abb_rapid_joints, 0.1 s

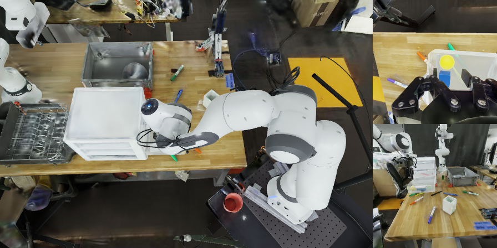R joints 33 19 -2 -115 -5 125 70, 484 271 163, -12 -15 -98, 59 78 -20, 56. Camera 114 499 1229, 34 -28 -90, -62 -78 1
MoveAbsJ [32.7,19.3,-1.8,-115.0,-5.3,124.9,69.8], vmax, fine, tool0;
g_MoveTo 55.9;

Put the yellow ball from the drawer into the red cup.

MoveAbsJ [32.7,20.1,-1.8,-114.4,-5.3,124.9,70.0], vmax, fine, tool0;
